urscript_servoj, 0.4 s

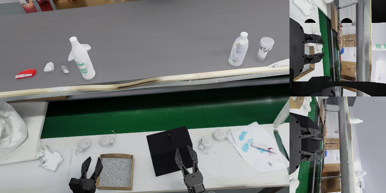R joints -1 -48 53 -134 -16 -4 -52, 418 -79 242, 97 21 13, 22 -98 -1, 47. L joints 38 19 44 -150 40 41 -12, 399 365 216, 95 -10 -29, -11 -99 -1, 40. Camera 2 22 1335, 56 6 -83, -3 -100 -9
servoj([-0.0231, -0.8296, 0.9275, -2.3462, -0.2818, -0.0759, -0.9141]) # right
rq_move(144) # right
servoj([0.6666, 0.3246, 0.7678, -2.6174, 0.6947, 0.7178, -0.2174]) # left
rq_move(160) # left

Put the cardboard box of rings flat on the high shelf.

rq_move(142) # right
servoj([0.8112, 0.2928, 0.6529, -2.4143, 0.5531, 0.4486, -0.2940]) # left
